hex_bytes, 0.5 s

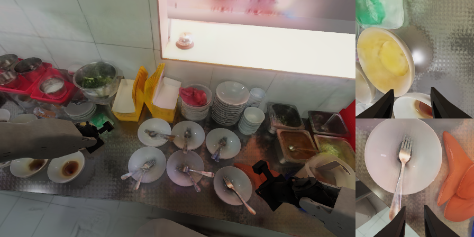R 304 664 169, -18 94 29, 83 -1 56, 21. L -388 709 393, -35 86 36, 61 50 -61, 42. Base. Head 21 53. Camera 834, 1 80 59, 100 -1 0

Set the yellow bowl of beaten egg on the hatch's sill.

800800800800800800BFA79076185F8627A377F851800800800800800
